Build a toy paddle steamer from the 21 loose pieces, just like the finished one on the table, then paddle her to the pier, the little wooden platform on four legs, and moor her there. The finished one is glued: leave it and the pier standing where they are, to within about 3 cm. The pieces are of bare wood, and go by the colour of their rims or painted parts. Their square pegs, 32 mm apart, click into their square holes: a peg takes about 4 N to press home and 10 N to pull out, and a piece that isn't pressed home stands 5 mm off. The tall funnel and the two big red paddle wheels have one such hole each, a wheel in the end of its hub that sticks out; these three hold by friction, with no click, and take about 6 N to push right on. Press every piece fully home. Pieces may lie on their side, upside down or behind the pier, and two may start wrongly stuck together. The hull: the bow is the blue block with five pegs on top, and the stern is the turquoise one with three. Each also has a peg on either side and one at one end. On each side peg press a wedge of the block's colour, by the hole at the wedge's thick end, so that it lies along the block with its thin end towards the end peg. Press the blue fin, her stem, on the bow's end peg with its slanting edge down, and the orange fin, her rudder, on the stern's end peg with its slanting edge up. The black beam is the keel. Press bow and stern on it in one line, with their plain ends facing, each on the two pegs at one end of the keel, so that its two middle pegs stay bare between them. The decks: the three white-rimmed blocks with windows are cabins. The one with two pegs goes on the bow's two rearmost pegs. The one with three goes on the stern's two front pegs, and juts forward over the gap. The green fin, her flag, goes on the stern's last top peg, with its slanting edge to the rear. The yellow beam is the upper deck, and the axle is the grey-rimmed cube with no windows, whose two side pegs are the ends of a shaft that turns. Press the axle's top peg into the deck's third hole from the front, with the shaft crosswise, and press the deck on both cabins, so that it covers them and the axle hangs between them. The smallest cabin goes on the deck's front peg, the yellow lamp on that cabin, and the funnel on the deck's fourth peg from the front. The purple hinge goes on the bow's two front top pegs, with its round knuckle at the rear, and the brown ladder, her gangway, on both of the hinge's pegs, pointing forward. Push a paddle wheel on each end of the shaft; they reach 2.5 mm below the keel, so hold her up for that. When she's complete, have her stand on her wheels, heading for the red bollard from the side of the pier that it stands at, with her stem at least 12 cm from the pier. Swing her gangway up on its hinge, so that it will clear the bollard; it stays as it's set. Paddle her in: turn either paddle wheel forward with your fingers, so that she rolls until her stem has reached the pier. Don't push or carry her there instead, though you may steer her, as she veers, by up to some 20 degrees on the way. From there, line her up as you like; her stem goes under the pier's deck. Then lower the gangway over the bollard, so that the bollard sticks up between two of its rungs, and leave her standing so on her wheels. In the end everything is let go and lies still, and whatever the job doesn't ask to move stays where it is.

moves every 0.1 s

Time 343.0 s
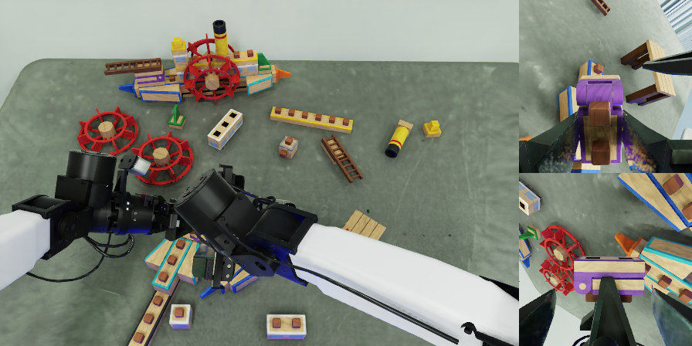C553 R484641328466576556490556418075 L483647331583551522554434448031

R532489490497493498500 L513510505495501514490
R535495494497489498500 L514514503493502518490
R536500495498487499500 L513515500493503521490
R535501494499485500500 L510515497493504522490
R533500493501484502500 L508514494494505522490
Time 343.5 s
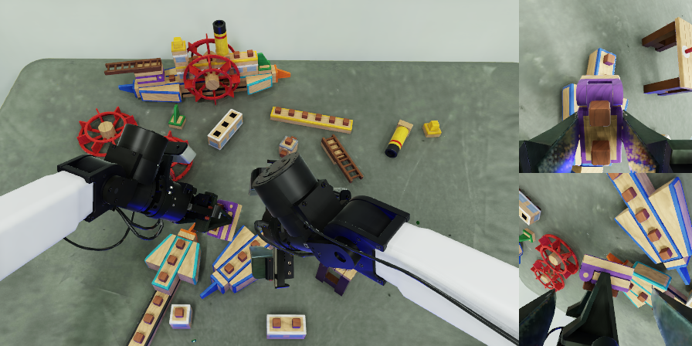C553 R503637325458578547504554416075 L492651333566574512569447450031

R532500492502483503500 L506512492495505522490
R531500489504483504500 L504511490496506522490
R531501487506482504500 L503509489497506522490
R529501485508482505500 L501508488497507522490
R528501483510482506500 L500507487497508521490
